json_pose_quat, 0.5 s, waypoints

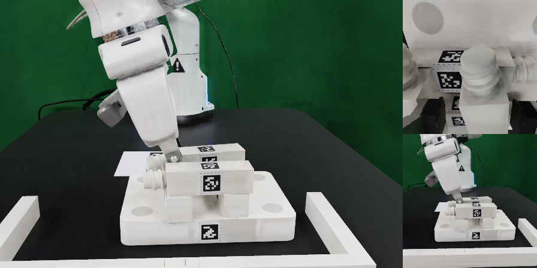R 512 -39 97, 3 32 -95, -100 4 -2, 43. Camera 1014 -67 261, -95 12 -28, 12 99 1
{"arm": {"position": [0.512, -0.039, 0.097], "rotation": [0.124, -0.685, 0.711, 0.103], "gripper": 0.043}}

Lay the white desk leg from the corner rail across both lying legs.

{"arm": {"position": [0.501, -0.039, 0.207], "rotation": [0.115, -0.681, 0.715, 0.109]}}
